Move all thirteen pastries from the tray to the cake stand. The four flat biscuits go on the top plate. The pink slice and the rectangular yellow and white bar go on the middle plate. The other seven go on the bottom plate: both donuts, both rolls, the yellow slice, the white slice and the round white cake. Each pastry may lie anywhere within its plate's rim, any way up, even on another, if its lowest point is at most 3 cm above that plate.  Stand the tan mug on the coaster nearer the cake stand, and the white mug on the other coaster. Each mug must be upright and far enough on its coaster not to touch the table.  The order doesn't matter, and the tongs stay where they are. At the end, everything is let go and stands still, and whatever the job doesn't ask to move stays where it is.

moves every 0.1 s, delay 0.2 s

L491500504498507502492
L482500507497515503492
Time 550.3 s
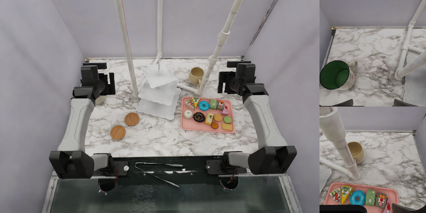C561 R585684380499567574600499502074 L433684378501565576600498500074

L471505510494521505487
L467515510491525507490
L479516508493522505495
L479515508495523505492
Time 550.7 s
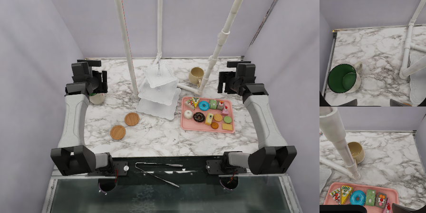C561 R585684380499567574600499502074 L425682380505568573600501492055

L475513507495524504487
L475511508496520504500
L473515506494521503492
L473516502493522502488
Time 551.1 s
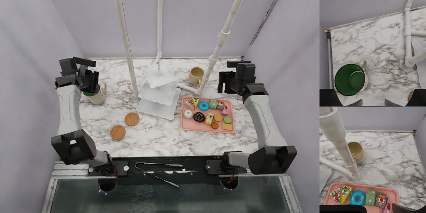C561 R585684380499567574600499502074 L415686382515574566596504474041

L473514503495519502500
L486520507497515501500
L499522509498511500500
L504524508497508499500
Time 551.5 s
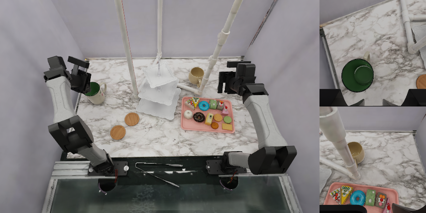C561 R585684380499567574600499502074 L406689381523579557591503459032

L504525506496505499500
L505527503495504498500
L507528501494504497500
L507529498493503497500
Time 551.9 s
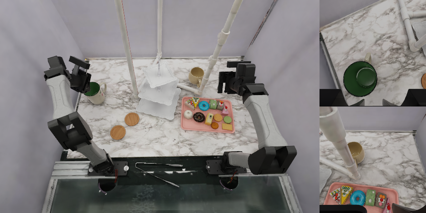C561 R585684380499567574600499502074 L405692384525579556588505454032

L506528500493502497500
L505527502495501498500
L504526504495500498500
L505525500494499497500
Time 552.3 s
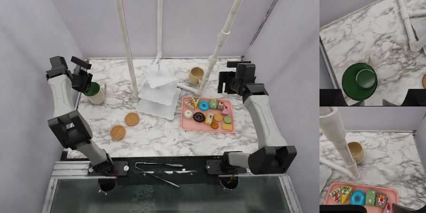C561 R585684380499567574600499502074 L406693386525579556588506452032

L504524497493499497500
L503524495493499497500
L503524495493499498500
L503524495493499498500
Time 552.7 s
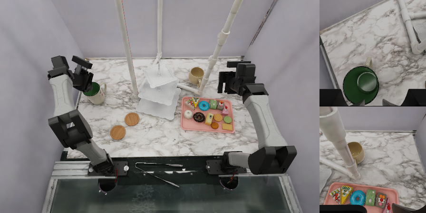C561 R585684380499567574600499502074 L406694388525578558588507452032

L503523495493499498500
L502518496494500498500
L501511497496500499500
L501504498
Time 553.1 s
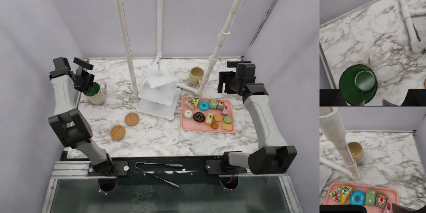C561 R585684380499567574600499502074 L407698387526580555588504453032

L501501498
hold
hold
hold
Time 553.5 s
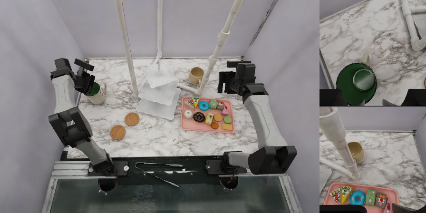C561 R585684380499567574600499502074 L407700387526581553588502453032

hold
hold
L504509504
L508518508499499499500
L510524514500499499500
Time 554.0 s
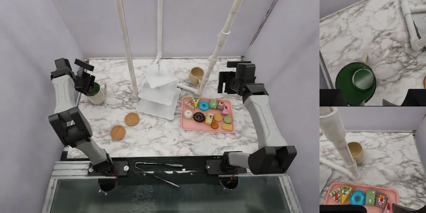C561 R585684380499567574600499502074 L407700387526581553588502453032

L508524516
L505519513
L503517508
L500515506
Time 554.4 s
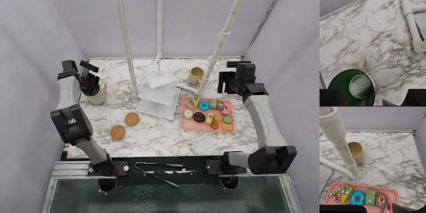C561 R585684380499567574600499502074 L410707391527581553588502452032

L500514504
L500513503
L500511503500500500500
L499510504
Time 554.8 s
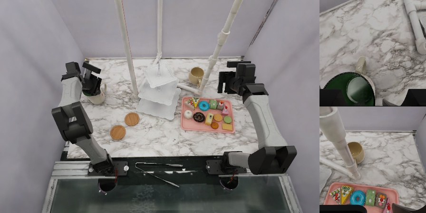C561 R585684380499567574600499502074 L411712392527581553588501453032

L499510504
L500510504
L500508503
L500505502
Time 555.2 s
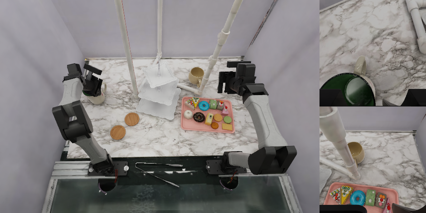C561 R585684380499567574600499502074 L411715393527581553588501453032

L499502502
L499501503
L499501503
L499501503
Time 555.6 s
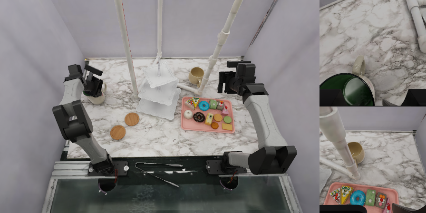C561 R585684380499567574600499502074 L411717393527581552588501453032

L499501502
hold
hold
hold
